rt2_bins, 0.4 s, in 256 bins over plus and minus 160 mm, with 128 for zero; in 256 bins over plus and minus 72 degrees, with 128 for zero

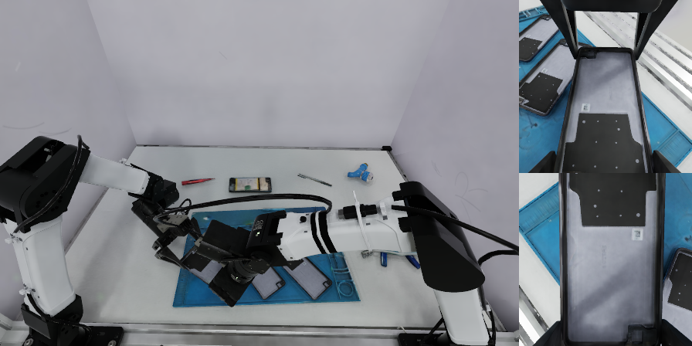R 127 71 65, 21 31 -93, 85 -53 2, 74. L 195 177 63, -45 -73 -52, -85 53 0, 74. Camera -168 5 656, 76 1 -65, 2 -100 1

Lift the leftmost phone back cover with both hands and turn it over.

0 128 128 128 128 128 128 68 127 128 129 128 128 128 68
